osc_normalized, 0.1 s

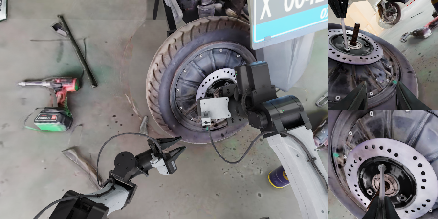R 347 -112 310, 58 20 -79, 76 20 62, 6. L 259 5 193, 46 -89 6, -69 -39 -61, 32. Camera -5 52 892, 48 0 -87, 1 -100 0

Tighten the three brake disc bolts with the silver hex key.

[0.008, 0.000, 0.013, 0.000, 0.000, 0.000, 1.00, 0.000, 0.000, 0.000, 0.000, 0.000, 0.000, 0.35]
